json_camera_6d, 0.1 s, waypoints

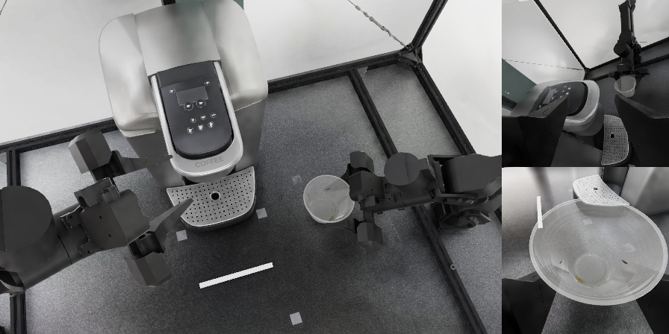R 161 80 810, -81 24 54, 2 -90 43, 68. L -96 19 503, 74 -41 53, 39 91 16, 56. Camera 813, 0 -43 -90
{"right": {"position": [0.161, 0.080, 0.810], "rotation": [-0.592, -0.355, -0.723, 0.020, -0.904, 0.428], "gripper": 0.068}, "left": {"position": [-0.096, 0.019, 0.503], "rotation": [0.546, -0.089, -0.833, 0.391, 0.906, 0.160], "gripper": 0.056}}

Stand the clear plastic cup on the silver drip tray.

{"right": {"position": [0.135, 0.074, 0.801], "rotation": [-0.588, -0.386, -0.711, 0.075, -0.901, 0.427], "gripper": 0.065}, "left": {"position": [-0.096, 0.019, 0.503], "rotation": [0.546, -0.090, -0.833, 0.392, 0.906, 0.159], "gripper": 0.058}}
